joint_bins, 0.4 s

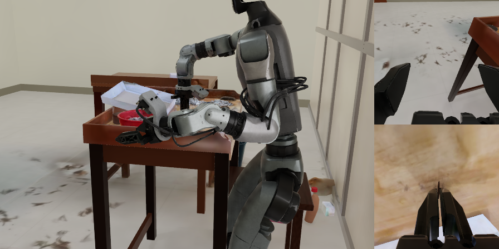R joints -70 -60 62 46 -58 -70 32, 272 -272 17, -1 0 -100, 31 95 0, 2. L joints -3 7 31 -31 -1 37 -44, 287 214 84, 92 -24 -30, -24 -97 4, 82. Camera -68 1071 367, 23 -93 -27, -97 -24 1

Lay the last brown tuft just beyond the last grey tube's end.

169 65 112 24 142 142 134 0 128 128 128 128 128 128 128 255
